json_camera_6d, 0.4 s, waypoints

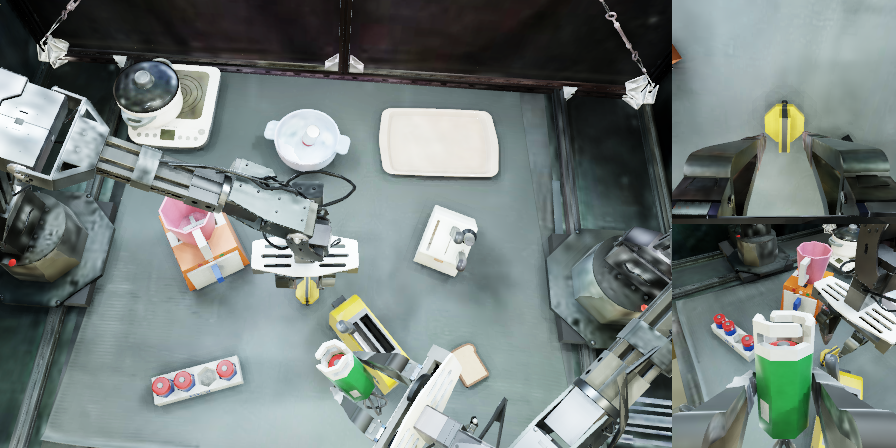R 16 180 642, -70 -23 67, 57 -75 33, 38. L -47 95 851, -1 41 91, 100 -1 2, 29. Camera 877, 2 -41 -91
{"right": {"position": [0.016, 0.180, 0.642], "rotation": [-0.430, -0.616, -0.659, 0.568, -0.753, 0.333], "gripper": 0.038}, "left": {"position": [-0.047, 0.095, 0.851], "rotation": [-0.020, -0.910, 0.413, 1.000, -0.013, 0.021], "gripper": 0.029}}

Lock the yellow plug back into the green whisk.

{"right": {"position": [0.016, 0.180, 0.642], "rotation": [-0.431, -0.616, -0.659, 0.568, -0.753, 0.333], "gripper": 0.000}, "left": {"position": [-0.047, 0.100, 0.865], "rotation": [-0.030, -0.914, 0.404, 1.000, -0.025, 0.017], "gripper": 0.029}}
